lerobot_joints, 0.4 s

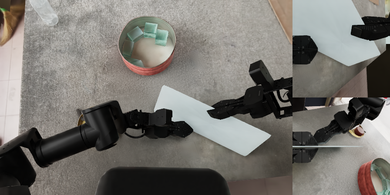R joints -46 -90 66 -126 -74 37 38, 292 -197 121, -7 70 -71, 79 -39 -46, 6. L joints -25 38 -66 -118 18 34 -29, 241 -128 27, -3 -81 -58, -100 3 0, 0. Camera 143 1 854, 26 3 -96, 1 -100 -3
{"right_j1.pos": -46.4, "right_j2.pos": -90.0, "right_j3.pos": 66.2, "right_j4.pos": -125.9, "right_j5.pos": -73.9, "right_j6.pos": 37.2, "right_j7.pos": 38.4, "right_grip.pos": 5, "left_j1.pos": -24.6, "left_j2.pos": 37.7, "left_j3.pos": -65.6, "left_j4.pos": -118.3, "left_j5.pos": 18.1, "left_j6.pos": 33.6, "left_j7.pos": -28.9, "left_grip.pos": 0}

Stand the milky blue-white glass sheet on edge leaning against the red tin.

{"right_j1.pos": -51.1, "right_j2.pos": -85.7, "right_j3.pos": 61.9, "right_j4.pos": -129.2, "right_j5.pos": -73.1, "right_j6.pos": 43.5, "right_j7.pos": 32.7, "right_grip.pos": 0, "left_j1.pos": -22.9, "left_j2.pos": 53.5, "left_j3.pos": -55.9, "left_j4.pos": -133.0, "left_j5.pos": 28.0, "left_j6.pos": 36.0, "left_j7.pos": -29.3, "left_grip.pos": 0}
